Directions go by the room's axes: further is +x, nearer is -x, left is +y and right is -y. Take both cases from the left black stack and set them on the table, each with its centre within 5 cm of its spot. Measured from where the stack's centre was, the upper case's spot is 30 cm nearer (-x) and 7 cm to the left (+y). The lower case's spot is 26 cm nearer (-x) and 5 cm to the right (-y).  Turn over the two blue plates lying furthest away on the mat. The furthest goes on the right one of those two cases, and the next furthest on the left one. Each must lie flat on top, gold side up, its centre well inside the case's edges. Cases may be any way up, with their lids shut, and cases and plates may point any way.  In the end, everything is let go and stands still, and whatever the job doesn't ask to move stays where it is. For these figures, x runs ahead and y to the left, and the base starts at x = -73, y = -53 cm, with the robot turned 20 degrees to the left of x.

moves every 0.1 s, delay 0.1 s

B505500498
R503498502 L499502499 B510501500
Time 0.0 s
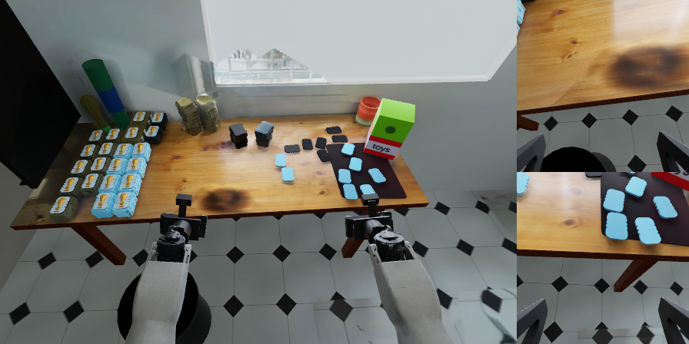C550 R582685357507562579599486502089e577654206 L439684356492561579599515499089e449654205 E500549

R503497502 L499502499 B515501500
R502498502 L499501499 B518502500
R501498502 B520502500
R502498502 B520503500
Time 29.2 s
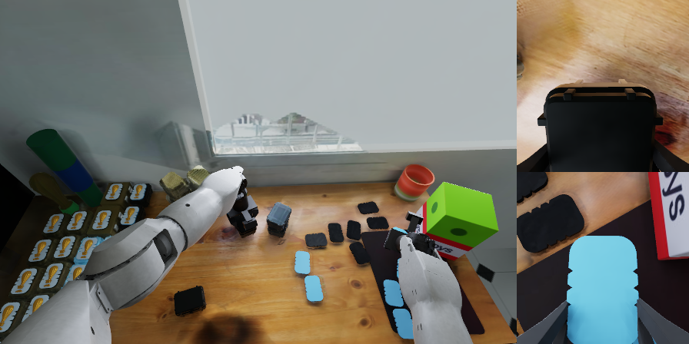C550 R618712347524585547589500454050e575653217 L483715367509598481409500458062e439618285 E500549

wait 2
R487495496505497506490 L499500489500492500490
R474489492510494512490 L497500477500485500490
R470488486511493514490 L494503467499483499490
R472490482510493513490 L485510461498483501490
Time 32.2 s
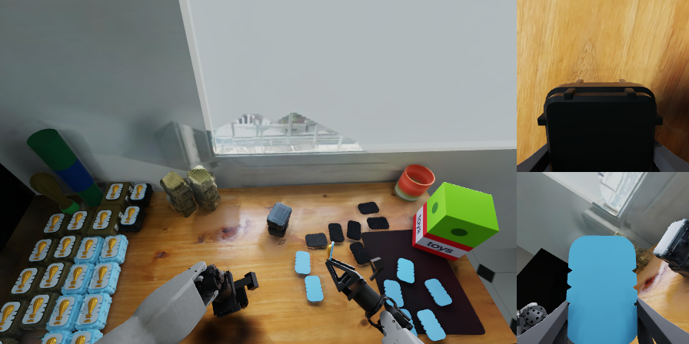C550 R545680319431482570524586545050e578650180 L476716302521598504528498404062e401637216 E500549

R491496499503498504490 L499509499e511508489
R493496500503498503490 L500510495500499501490
R494495501503499503490 L502512491
R494495500503499503490 L499511494
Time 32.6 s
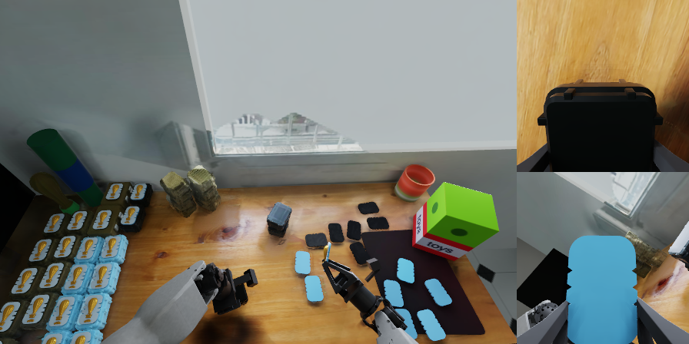C550 R542679318430476567518585549050e577650181 L476718304522597506531499405062e404639214 E500549

R494496500503499503490 L498510497
R496498501 L498507498501500501514e507504492
R499498502 L498504498501500501512e506504492
R501498502 L500503496500500501511
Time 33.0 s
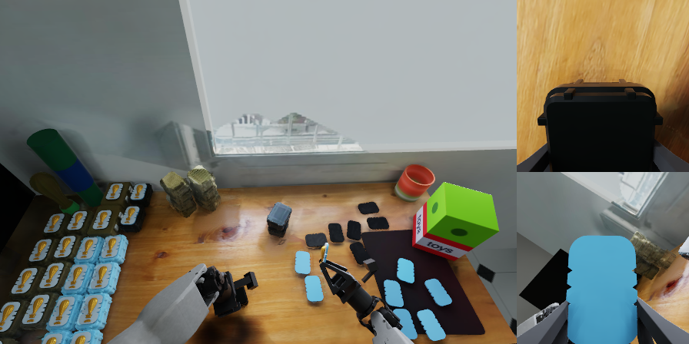C550 R540678317430472565514585551050e576650182 L475720303521598506532499405066e405640213 E500549

R501498502 L500504496
R501498502 L499504497
R501498502 L499503498
R500499502 L499502497
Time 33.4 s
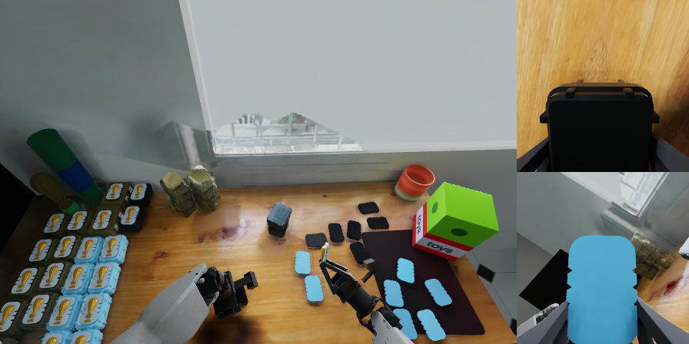C550 R540678317430472565514585552050e576650182 L475720303521598506532499405072e406640212 E500549

L499502498
hold
hold
hold
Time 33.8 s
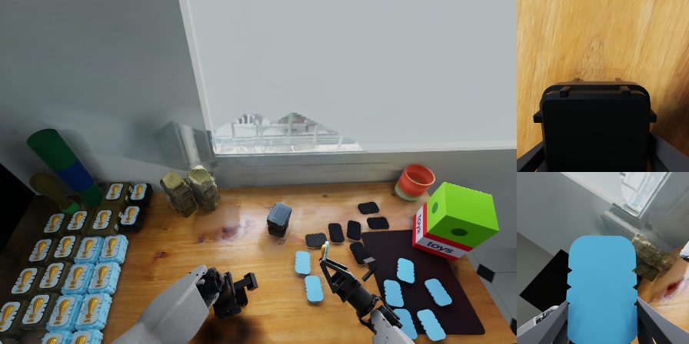C550 R540677318430472565514584552050e576650182 L475721303520598506532499405072e406640212 E500549

L502476501500500498500
L504452501499500497500
L514453507496498490500
L518468514494496485500
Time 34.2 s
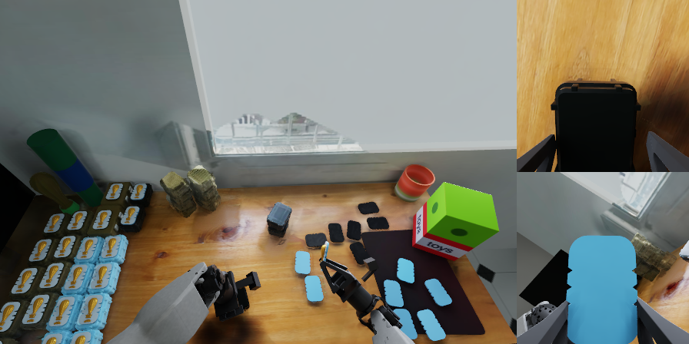C550 R540677318430472565514584552050e576650182 L478711301524597503531495405072e404639212 E500549

L524481515492494482500e523513503
L532483509490496480500e529516501
L535485508490495480500
L533486507490496481500
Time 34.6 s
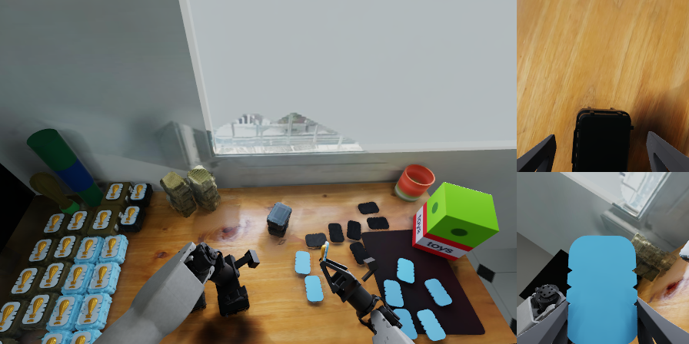C550 R540677318430472565514584552050e576650182 L486701307546589496534478409072e410642214 E500549

L530484510491495481500
L529483513492495481500
L529481514492495481500
L530482513491495481500
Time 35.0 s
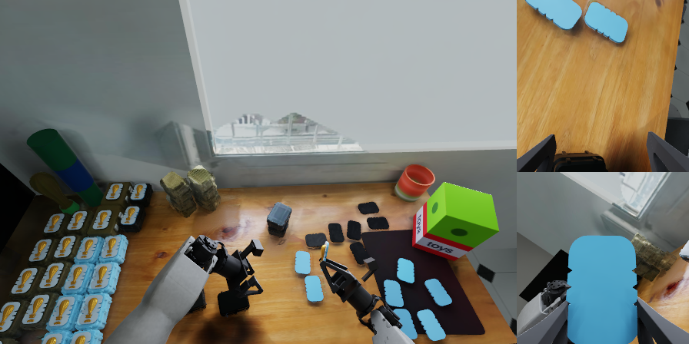C550 R540677318430472565514584552050e576650182 L497696309567573488531457415072e420646216 E500549

L530481512491495480500
L529481513492495480500
L530481513492495480500
L530482513491496481500
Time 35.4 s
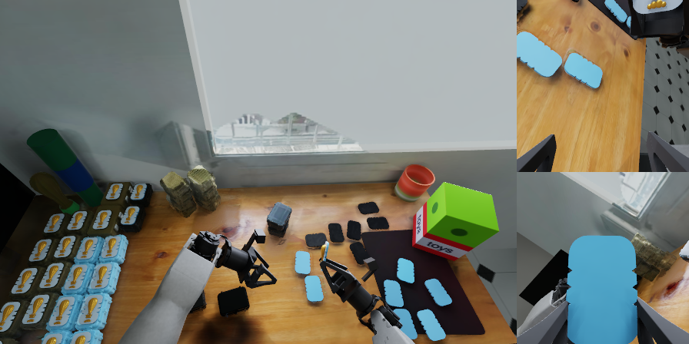C550 R540677318430472565514584552050e576650182 L507690313584551485523440423072e430650218 E500549

L530480513491496481500
L528479514492495481500
L528479514492494480500
L529481513491495480500
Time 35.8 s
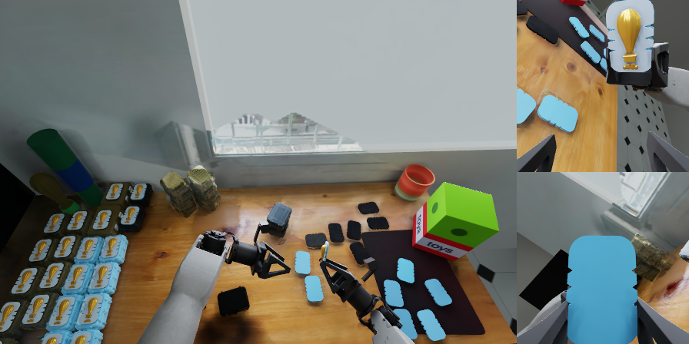C550 R540677318430472565514584552050e576650182 L518684318595527486511427433072e442652221 E500549

L528482512491496482500
L523483512493496485500
L517484511495497487500e512500508
L509490507497498492500e501499507
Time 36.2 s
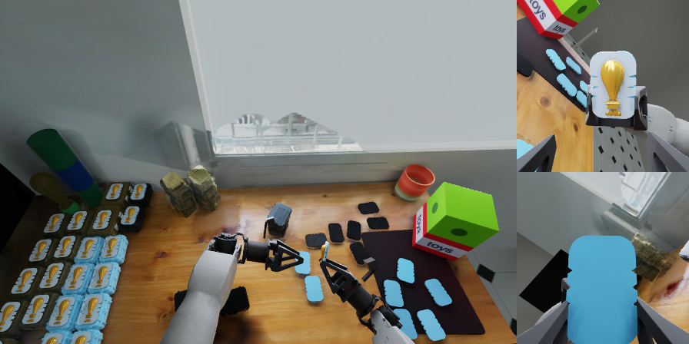C550 R540677318430472565514584552050e576650182 L528678321599503489496419442072e453653223 E500549

L505494507498498495500
L502493509498497494500
L505492508498497493500
L508491506498498493500
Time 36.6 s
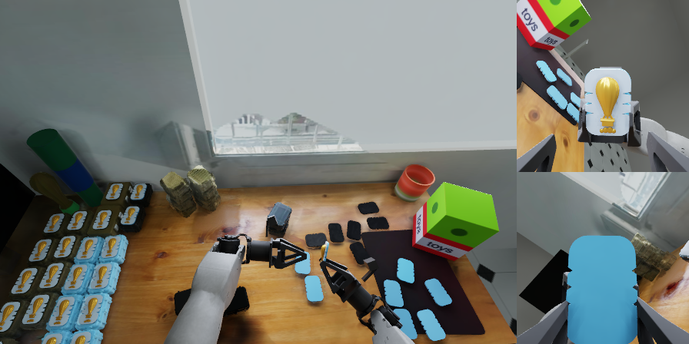C550 R540677318430472565514584552050e576650182 L530677322600496492492417445072e455653224 E500549

L509490505498499493500e500499506
L507492506498499494500e497499506
L504494507498499496500
L499495509499498497500
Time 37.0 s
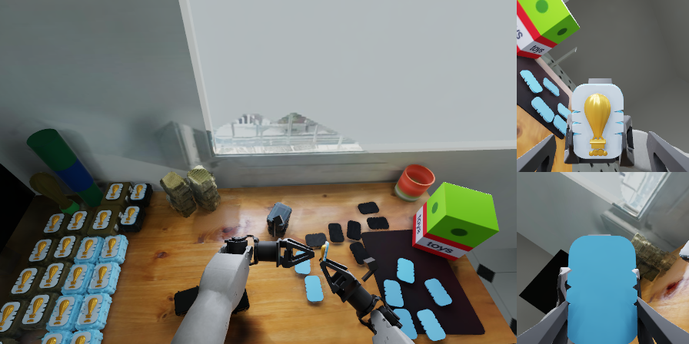C550 R540677318430472565514584552050e576650182 L535674322599487492485416447072e457653225 E500549

L499495506499498498500
L500495504
L499496504
L499497504
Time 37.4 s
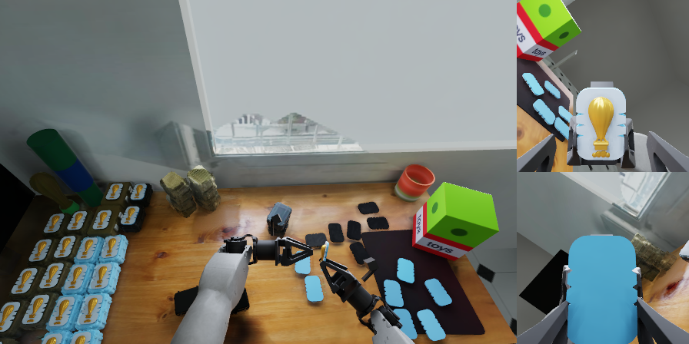C550 R540677318430472565514584552050e576650182 L534674324599486493485416448072e457653225 E500549

L499496504
L499498502
L499499502
hold
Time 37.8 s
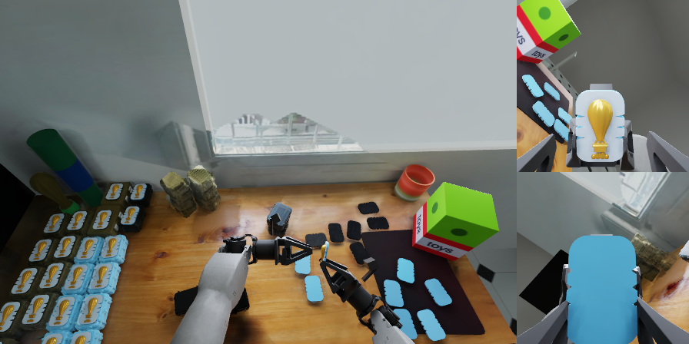C550 R540677318430472565514584552050e576650182 L534674324599486494485416448072e458653225 E500549

hold
L510498500
L517498499501500500500
L520498498
L518499497
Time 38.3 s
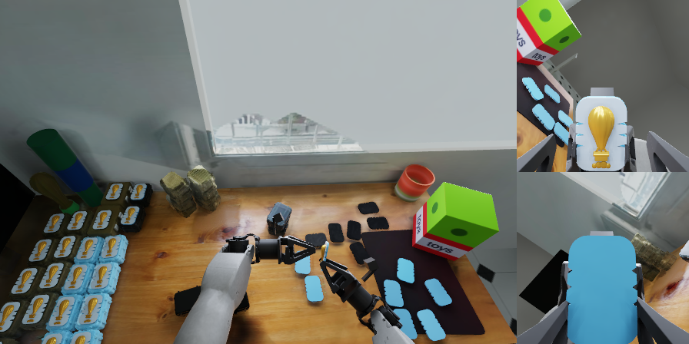C550 R540677318430472565514584552050e576650182 L537673324599485495485416448072e459653225 E500549

L511500498
L508501499e496500503
L508501499e494500503
L506500499
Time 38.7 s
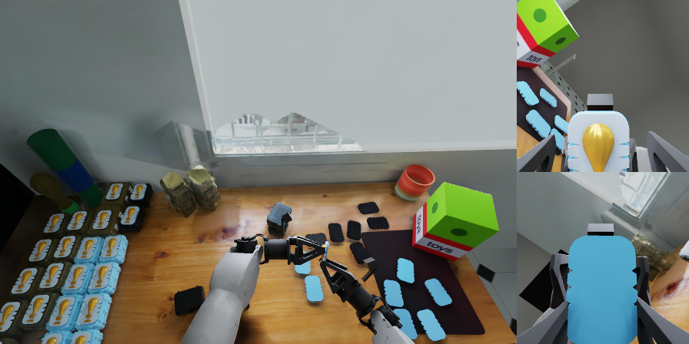C550 R540677318430472565514584552050e576650182 L543672324599485494484416448072e461653226 E500549

L503501501
L505501500501500500500
L507501499
L505501500
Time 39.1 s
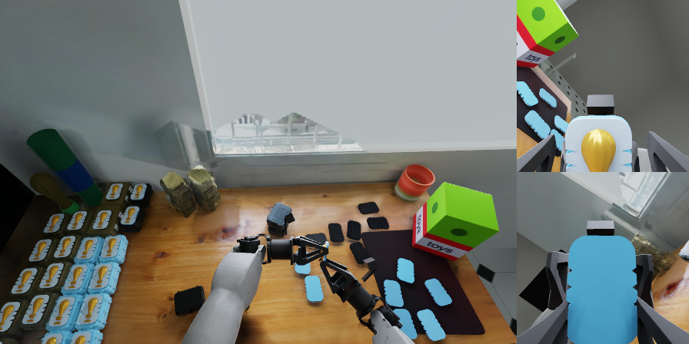C550 R540677318430472565514584552050e576650182 L544672324599485494484417447072e461652226 E500549

L504500499500500500460
L502501499500500500460e494500502
L501501499500500500460e494500502
L501500498501501500460
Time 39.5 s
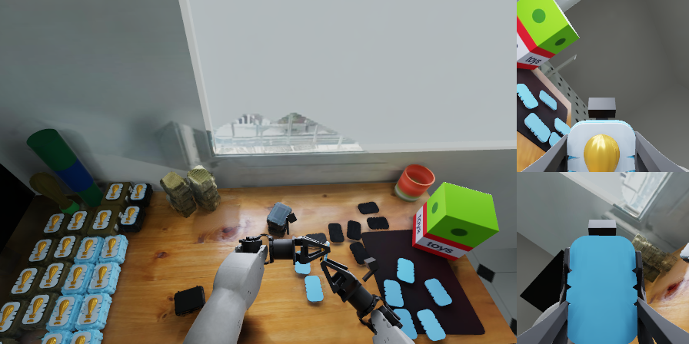C550 R540677318430471565514584552050e576650182 L546672324599485495484417447049e461652226 E500549

L499502498501501500460
L500502498500501500460
L500501499
hold
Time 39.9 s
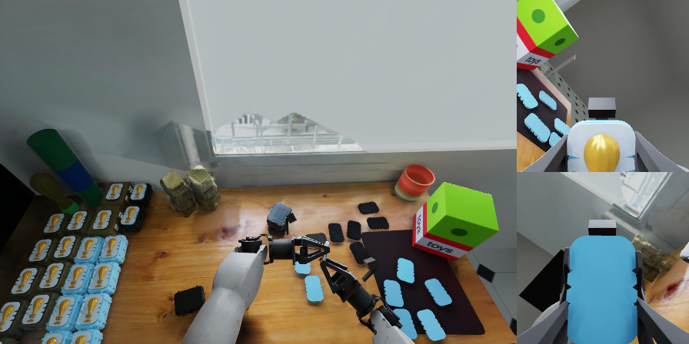C550 R540677318430471565515584552050e576651182 L545672324599484495484417447049e461652227 E500549

hold
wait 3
R500500499500500500517
R500500499500500500517
R500500499500500500515
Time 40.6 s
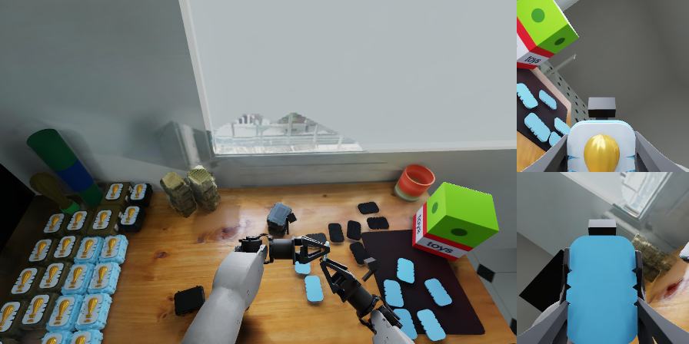C550 R540677318430471565514584552057e576651182 L546672324599484494483417447049e460652227 E500549

L499502502
L499502502
L499502502
hold
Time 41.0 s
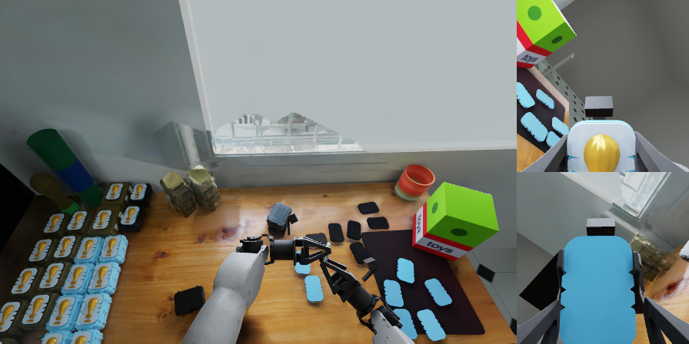C550 R540677318430472565514584552065e576650182 L546672323598484493483417447049e460652227 E500549

R513506494498501497509 L486504499503500504490
R526511488496502494509 L472509497505501508490
R530514484495503494505 L464511497505501510490
R531518489492504489500 L464515494506502513490
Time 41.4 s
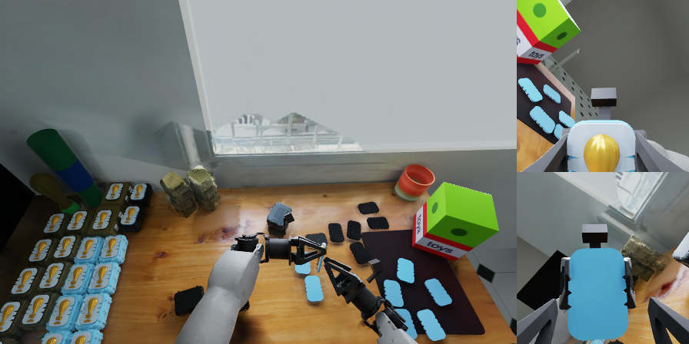C550 R545678316431475568518585550073e577650180 L541673323599491492488418444049e455652227 E500549

R530517496489505486500 L470515489508503516490
R530512499490505485500 L473514488510504517490
R530512500490506485500 L472513489509504516490
R530513500489506484500 L471514489509503517490
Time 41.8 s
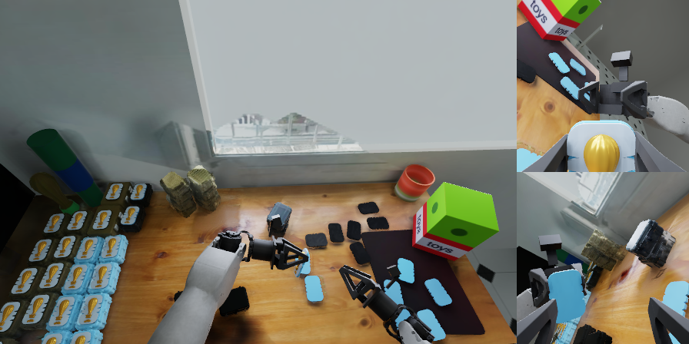C550 R558685315434499575539585535073e582647174 L529678320599513489503425434049e442651225 E500549

R529514498489505485500 L470514489509503517490e459492495
R529514499489505485500 L471514487509504517490e459490496
R531514500489506484500 L469514489509504517490
R530512500489506485500 L468512492510503517490
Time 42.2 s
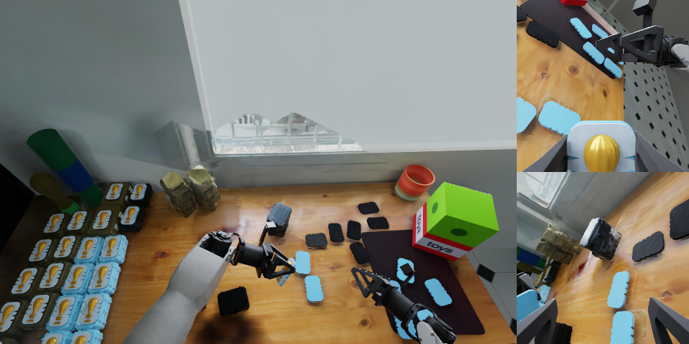C550 R570692316444526579560579517073e586645171 L519684316592538488516436425049e428648223 E500549

R529512500489505485500 L471512490509503517490
R530513500489505485500 L472514487508504517490
R531513501489506485500 L472515486508504517490
R531512502490506485500 L470514489509504517490
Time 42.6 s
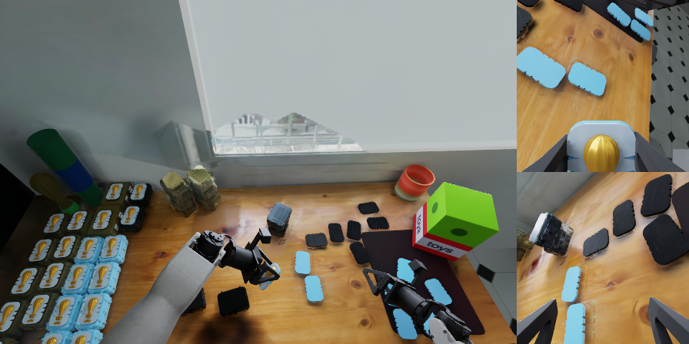C550 R583698316459550577576565498073e587645170 L507689313579560491526452416049e416644221 E500549

R529511502490505485500 L470513489509503517490
R530510504490506485500 L471513489509503517490
R532509506490506484500 L472513487508504516490
R531510505490506485500 L472513487508504517490
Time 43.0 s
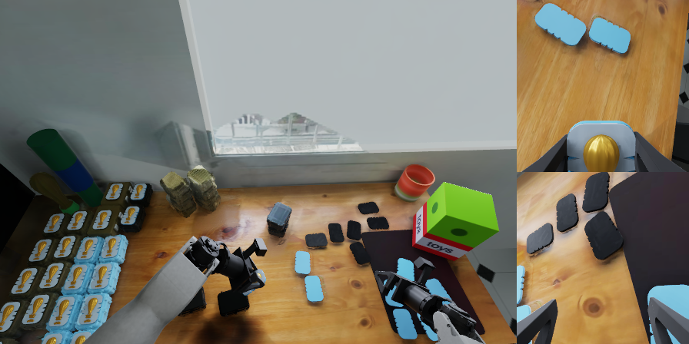C550 R596705315480569570588544482073e588646173 L496694310562578497532472410049e406640219 E500549

R529510505490506486500 L470513489509503517490
R517506504494503492500e511501510 L482507493505502510490
R515506503495503492500e515499509 L484508492504502508490
R519507502494503490500 L483509493505502510490
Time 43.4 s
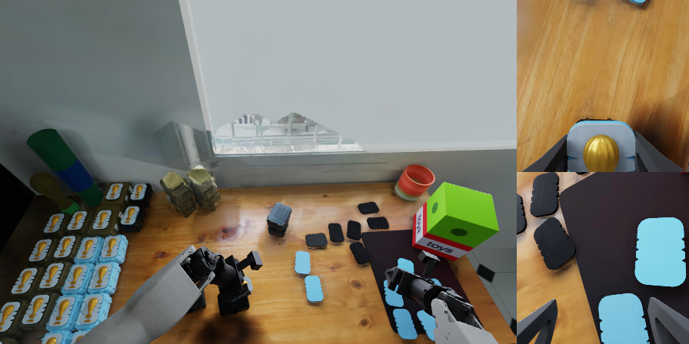C550 R605708317497579562592526472073e588647178 L487698307546589504533487406049e399635217 E500549

R524508502493504490500 L484509491505502510490
R512503504496502495500 L489507493502501506490
R509501504498501496500e512499507 L494508496501501504490
R510504501497502495500e515497505 L496509497501501503490
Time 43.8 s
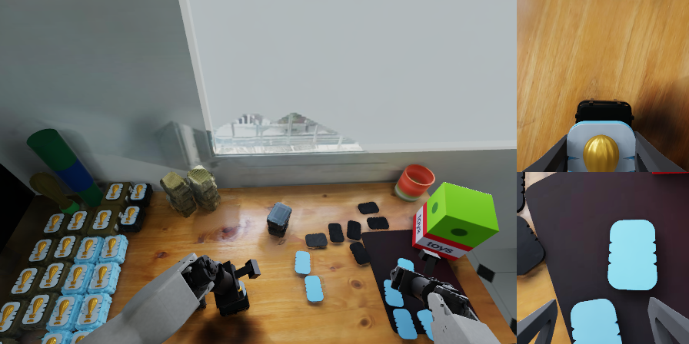C550 R611710317508583556593514466073e591648181 L482701304537593508531496405049e396634215 E500549

R512504501496501495500 L497510497
R512503502497501496500 L496509498501500502490
R509501503498501497500 L496510499
R508502502498502496500e513498506 L497509498501500502490
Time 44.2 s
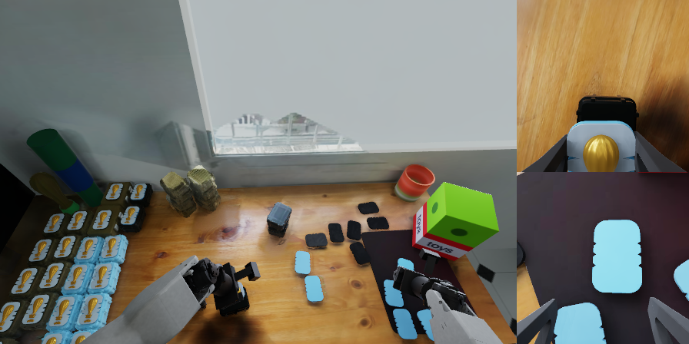C550 R615712317513585552593507464073e595647183 L481704304534594510531498405049e396634215 E500549

R508503501497502496500e516497505 L497510496
R508501502498500497500 L498508496e506505492
R509498503 L499506497e506505493
R503499502 L502504496
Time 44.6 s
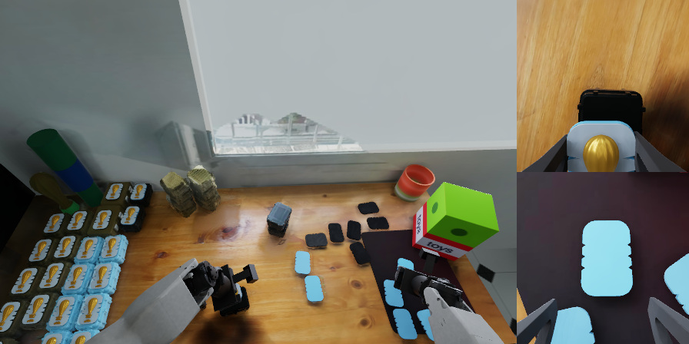C550 R617713317518585549593502462073e598646184 L479706304531594511532500405049e397634214 E500549

L503502496
L502501498
L502501498
L502501497
L502501498
L501501498
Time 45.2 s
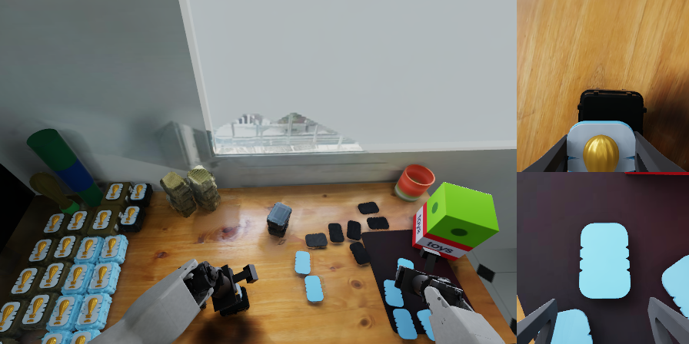C550 R617713317518585549593502462073e598646184 L479707304532594511532500405049e397635213 E500549

hold
hold
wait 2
R504511508 L505506498500503501490
R508523515 L510512497500504501490
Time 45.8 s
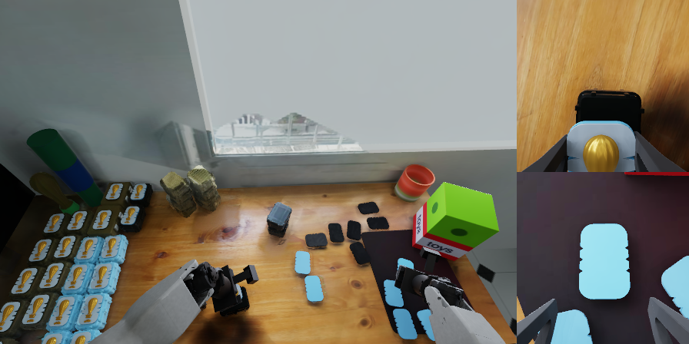C550 R618714317518585549593501462073e599647185 L479707303532594510531500405049e398635213 E500549

R508524518 L510513498500504501490
R507518516e513499520 L507507504
R504510511e513497513 L501504507
R505504506 L498505506
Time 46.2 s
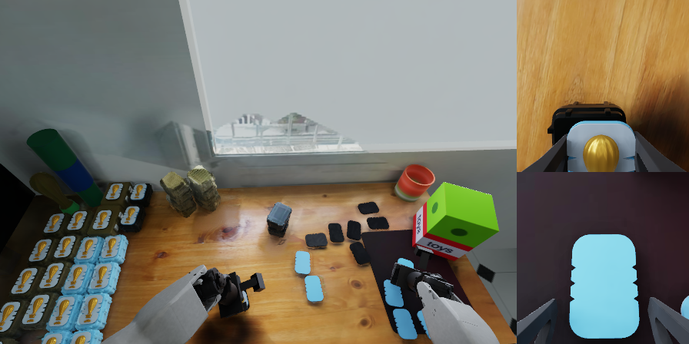C550 R619723323518586548593501463073e601647192 L483712300532594507527498404049e400636214 E500549

R505500502500500499460 L498503505501500501515e506504496
R500501501500500500460 L499500504502500500515e505504496
R499500500500500500460 L501499503501500500514
R498500500500500500460 L501501498
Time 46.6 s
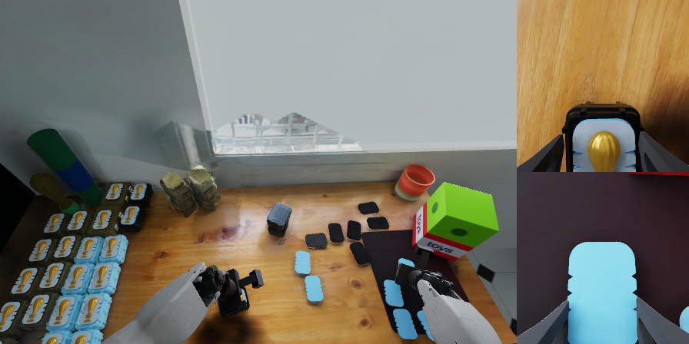C550 R621723324519586548593501463050e603647193 L483713303532594509527500404061e402637214 E500549

R498500500500500500460
R498501500500500500460 L499499502
hold
R496479495 L499479501
R494458489 L500458501
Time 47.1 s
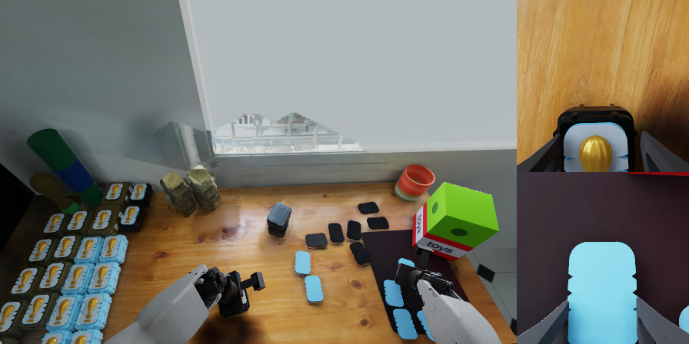C550 R621722324519586548593500463050e603646193 L484712301532594508526499404062e401637214 E500549

R495466493 L499466503
R497493494e506496492 L497486506
R498507494e506497497 L497501501
R500504496 L500502498
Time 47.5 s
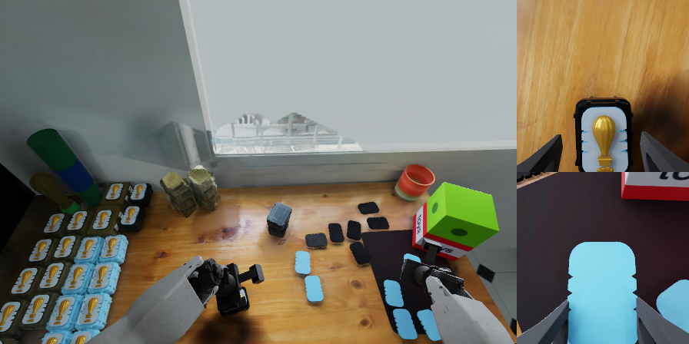C550 R619712323519585549593500463050e604646190 L483702303532594509526501403062e398635215 E500549

R504500498 L501502498
R503500499 L500502498
hold
hold
